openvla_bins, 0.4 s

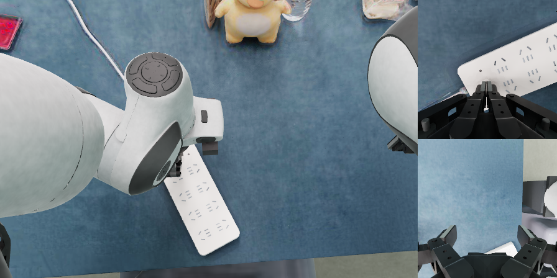R 251 -34 589, 0 39 92, 1 92 -39, 85. L -64 31 825, 1 34 94, 5 94 -34, 1. Camera 841, 0 -34 -94

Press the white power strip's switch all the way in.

128 128 128 128 128 128 255 128 130 132 128 128 128 0
